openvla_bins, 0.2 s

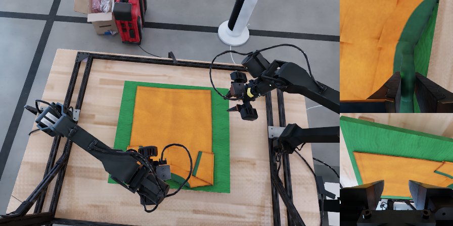R 217 -34 843, -55 37 74, 13 92 -36, 46. L -44 214 786, 33 26 91, 9 95 -30, 12. Camera 971, 1 -35 -94

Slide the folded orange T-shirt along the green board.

128 128 128 128 128 128 150 131 100 110 121 123 139 0
